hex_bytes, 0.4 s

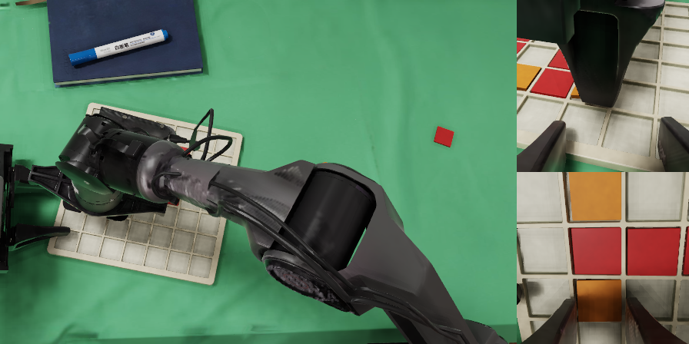R -110 844 228, -10 99 3, 98 10 -19, 27. L -162 849 220, 94 34 7, 8 -2 -100, 50. Camera 865, 11 94 31, 99 -11 0

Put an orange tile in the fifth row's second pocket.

82280E7F37EF8077F3A838008007FF8077FB7FC7EC
